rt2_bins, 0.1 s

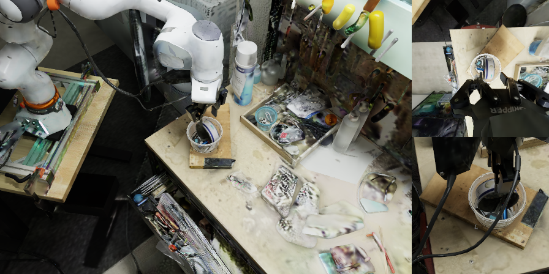R 633 -60 143, 0 1 -100, 63 77 1, 55. Camera 791 -768 1068, -13 56 -82, 98 22 0

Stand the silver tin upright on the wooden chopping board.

0 128 128 121 128 128 128 95
